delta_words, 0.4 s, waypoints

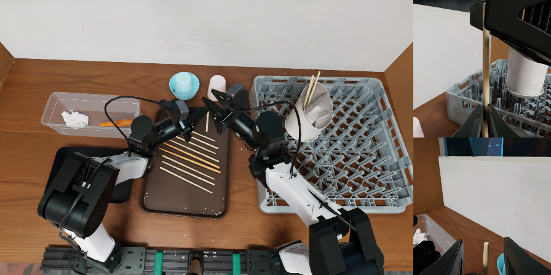R 27 564 387, -72 -6 69, 69 0 72, 30. L 14 631 384, 88 -12 46, 47 -2 -88, 4. Camera 869, 3 90 43, 100 -3 0

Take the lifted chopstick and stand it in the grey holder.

R up 1 away 1 tipaway 0 open 1 L up 6 near 1 tipaway 1 close 4
